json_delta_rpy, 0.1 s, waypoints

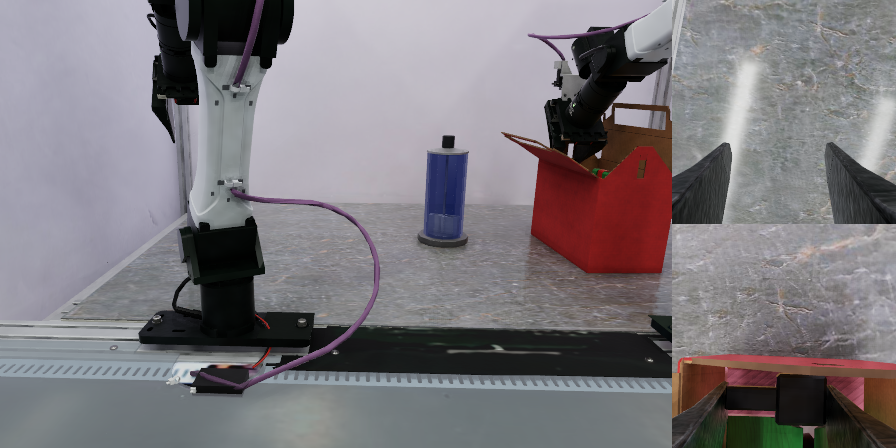R 464 -254 161, 77 5 -63, 6 -100 0, 44. L 259 424 228, 62 17 -77, 25 -97 -1, 44. Camera -551 157 300, 96 4 -26, 4 -100 0

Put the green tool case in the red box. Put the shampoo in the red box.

{"right": {"position": {"x": 7.0, "y": -2.1, "z": 5.9}, "rotation": {"roll": -0.8, "pitch": -2.6, "yaw": -0.5}, "grip": 0.00}, "left": {"position": {"x": 0.7, "y": 0.2, "z": 0.0}, "rotation": {"roll": 0.2, "pitch": 0.2, "yaw": -0.4}}}
